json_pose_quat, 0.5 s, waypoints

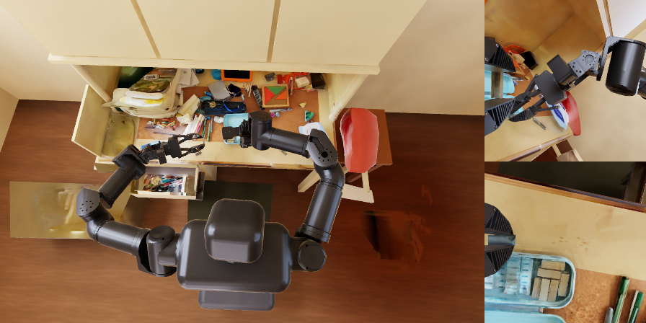R 493 -13 63, 3 17 -98, 98 18 6, 11. L 446 170 196, 30 -95 -9, -75 -18 -64, 32. Camera 27 -21 1231, 30 1 -95, 3 -100 0
{"right": {"position": [0.493, -0.013, 0.063], "rotation": [0.045, -0.635, -0.767, -0.075], "gripper": 0.011}, "left": {"position": [0.446, 0.170, 0.196], "rotation": [0.188, 0.411, -0.613, 0.648], "gripper": 0.032}}

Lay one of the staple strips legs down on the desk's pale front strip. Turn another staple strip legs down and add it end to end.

{"right": {"position": [0.458, 0.001, 0.054], "rotation": [0.003, -0.706, -0.708, -0.001], "gripper": 0.000}, "left": {"gripper": 0.021}}
